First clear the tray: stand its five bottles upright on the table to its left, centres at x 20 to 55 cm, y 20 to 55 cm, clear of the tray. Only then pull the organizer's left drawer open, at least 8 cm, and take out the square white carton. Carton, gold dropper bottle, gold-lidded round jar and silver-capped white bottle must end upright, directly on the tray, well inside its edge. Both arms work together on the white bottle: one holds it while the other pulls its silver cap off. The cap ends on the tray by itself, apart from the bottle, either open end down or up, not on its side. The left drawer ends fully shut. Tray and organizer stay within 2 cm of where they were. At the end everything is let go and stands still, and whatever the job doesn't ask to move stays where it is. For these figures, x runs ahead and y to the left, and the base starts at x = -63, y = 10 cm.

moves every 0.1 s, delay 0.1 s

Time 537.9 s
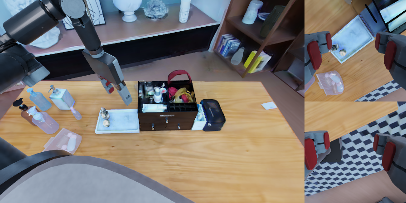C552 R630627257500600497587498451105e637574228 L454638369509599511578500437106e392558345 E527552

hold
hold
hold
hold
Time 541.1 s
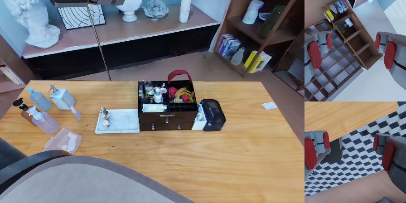C552 R634627256501600497587498451105e641573227 L461542432566522571453438563106e355532312 E527552

L498498502
L497498501
L498499501
L498499502
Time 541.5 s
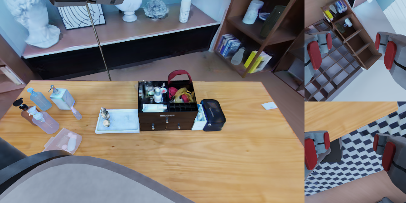C552 R634627256501600497587498451105e641573227 L460541433566522572453438562106e355532312 E527552

L498499501
hold
hold
hold
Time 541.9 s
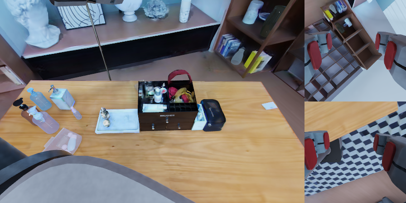C552 R634627256501600497587498451105e641573227 L460541433566521572452438562106e355532312 E527552

hold
hold
hold
hold
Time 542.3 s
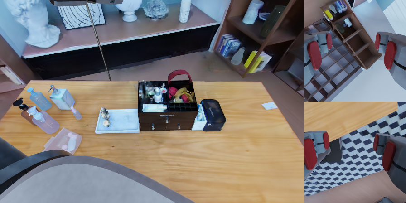C552 R634627256501600497587498451105e641573227 L460541433566521572452438562106e355532312 E527552

hold
hold
hold
hold
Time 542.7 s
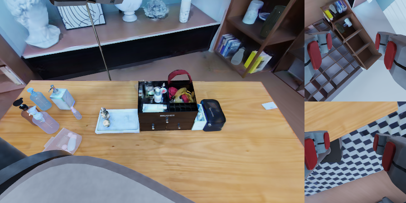C552 R634627256501600497587498451104e641573227 L460541433566521572452438562106e355532312 E527552

hold
hold
hold
hold
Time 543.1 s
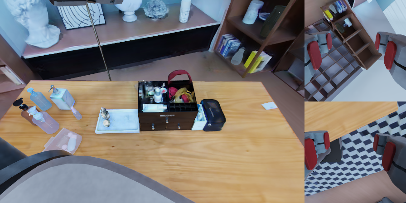C552 R634627256501600497587498451105e641573227 L460541433566521572452438562106e355532312 E527552

hold
hold
hold
hold
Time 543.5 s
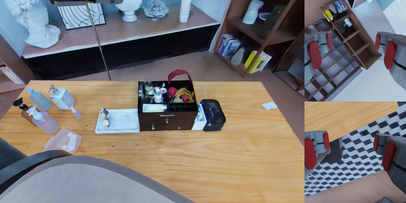C552 R634627256501600497587498451105e641573227 L460541433566521572452438562106e355532312 E527552

hold
hold
L501497501500500498500e500501501
L505490503499499494500e502502503
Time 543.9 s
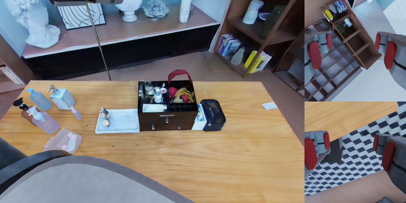C552 R634627256501600497587498451104e641573227 L460541433566521572452438562106e355532312 E527552

L508482506497498490500e503504507
L511472509496497485500e505505510
L512464512495497479500e507506512
L512460515493496475500e509508515
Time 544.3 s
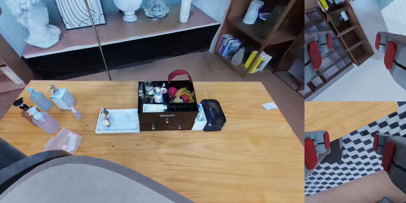C552 R634627256501600497587498451105e641573227 L463530437566511574439452562106e357534315 E527552

L508459518490495471500e511509517
L506461520488495468500e513512519
L500467524485495465500e515513520
L496477526482495464500e517515521
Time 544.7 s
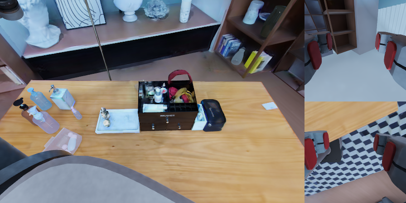C552 R634627256501600497587498451105e641573227 L466513446561494579421496561106e362538323 E527552

L493488529479494461500e520516521
L492506530476494461500e522516521
L495523529473494462500e524517520
L498542526470493462500e526517519
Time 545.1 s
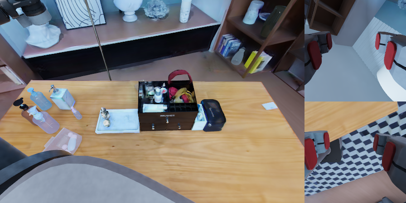C552 R634627256501600497587498451104e641573227 L462511459547491588432560542106e371545332 E527552

L505560519467494463500e527517517
L513575510465494465500e529518516
L521588498463493468500e530518514
L530596484462493472500e531517512
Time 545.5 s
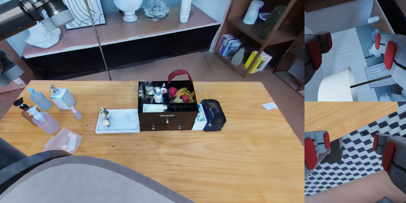C552 R634627256501600497587498451105e641573227 L463540466536515592477597493106e383552339 E527552

L537599468462493475500e531516510
L542598452462493480500e531516508
L543594438463494485500e531515506
L543585427464495488500e529515504
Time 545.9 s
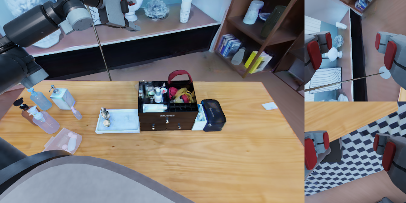C552 R634627256501600497587498451105e641573227 L479584449537554576514578438106e396559343 E527552

L537575420466496492500e528513502
L534563416468497495500e526512501
L527552417471498498500e525511500
L523541420475499499500e522510499
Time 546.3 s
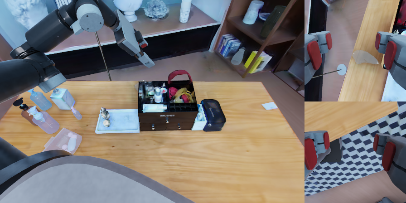C552 R634627256501600497587498451104e641573227 L494615414540581543525535410106e408564344 E527552

L516530428479499501500e518508498
L510523438483500502500e516506498
L507515452487501502500e512506498
L504510465491501502500e509503499
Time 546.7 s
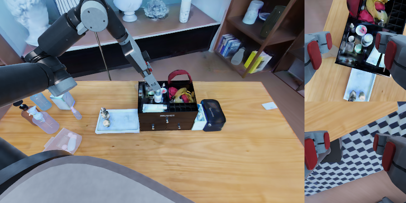C552 R634627256501600497587498451105e641573227 L499628384538591517526507404106e416568343 E527552

L502505480495500501500e505502499
L501502493e502501500
hold
hold
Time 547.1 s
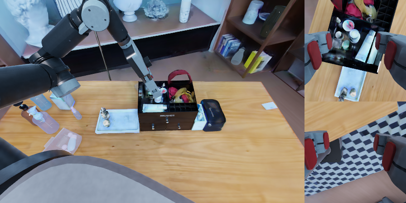C552 R634627256501600497587498451106e641573227 L500630377537592511526501403106e418568343 E527552

hold
hold
hold
hold
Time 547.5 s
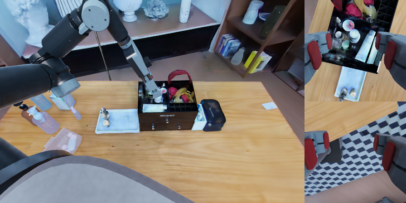C552 R634627256501600497587498451105e641573227 L500630377537592511526501403106e418568343 E527552

hold
hold
hold
hold
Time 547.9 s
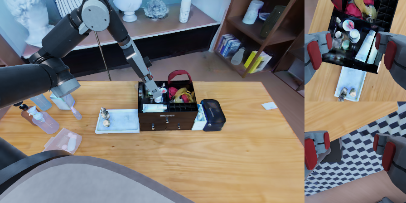C552 R634627256501600497587498451105e641573227 L500630377537592511526501403106e418568343 E527552

hold
hold
hold
hold
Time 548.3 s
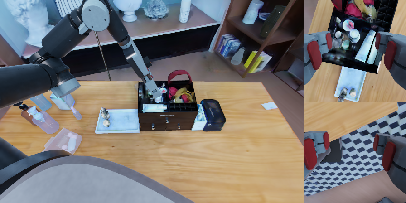C552 R634627256501600497587498451105e641573227 L500630377537592511526501403106e418568343 E527552

L501502500500500500460
L501504500500500500460
L502505500500500500481
L502506500500500500487
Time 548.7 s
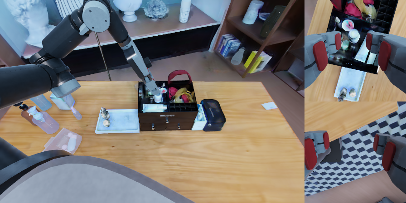C552 R634627256501600497587498451105e641573227 L501631377537592511526501403051e418569343 E527552

L502506500500500500509
L502506500
L502505500
L502505500
